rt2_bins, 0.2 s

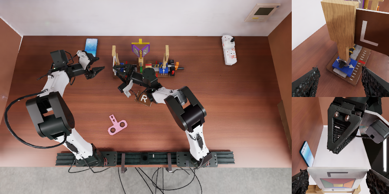R 417 150 168, 36 93 0, -1 0 100, 65. L 464 243 160, 51 -77 -39, -85 -52 -9, 51. Camera 38 5 903, 31 0 -95, 0 -100 0

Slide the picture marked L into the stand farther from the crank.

0 131 128 128 128 128 128 76 128 128 128 128 128 128 105
